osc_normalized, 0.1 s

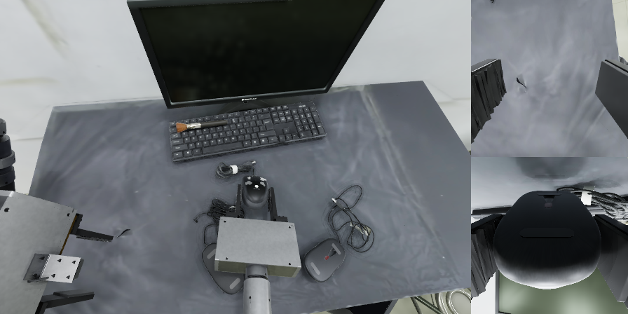R 633 20 71, 59 70 -40, -76 65 0, 61. L 327 68 159, 18 -17 -97, -68 -74 0, 72. Camera 503 -50 555, 28 32 -91, 81 -59 4

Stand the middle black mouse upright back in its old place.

[0.003, -0.021, -0.039, -0.034, 0.025, 0.003, -0.58, 0.000, 0.000, 0.000, 0.000, 0.000, 0.000, -1.00]
